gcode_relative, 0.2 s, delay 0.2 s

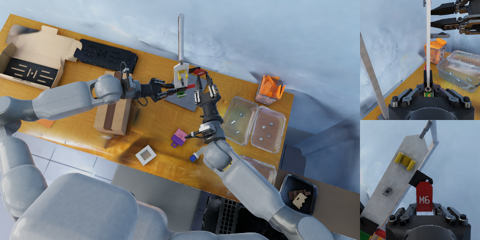R 577 -108 315, 89 45 -9, 42 -72 55, 33. L 539 -22 204, 48 -75 -46, -85 -53 -2, 18. Camera 123 -169 1282, 26 9 -96, 31 -95 0

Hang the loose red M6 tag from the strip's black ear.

T1 G91 G1 X-3.3 Y4.8 Z-2.1 A6.9 B5.0 C0.7 S0.0
T2 G91 G1 X0.0 Y0.0 Z0.0 A0.0 B0.0 C0.0 S0.5
